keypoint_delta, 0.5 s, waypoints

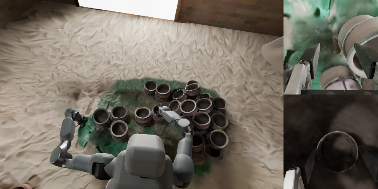R 229 1503 757, -3 93 37, 100 0 8, 65. L -539 1357 576, 7 99 15, 28 -16 95, 52. Camera 1626, 1 83 56, 100 -1 0

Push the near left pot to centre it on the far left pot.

R501420487496500500505500500 L500500500501500504499501495
